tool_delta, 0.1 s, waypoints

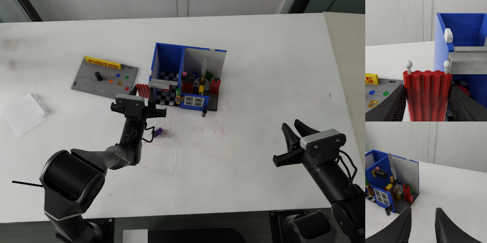R 262 653 227, -28 38 88, 95 1 30, 25. L -115 825 403, 12 25 96, 99 0 -12, 45. Camera 957, 1 94 35, 100 -1 0

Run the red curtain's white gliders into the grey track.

R500500500500500500501 L500504500500500500455
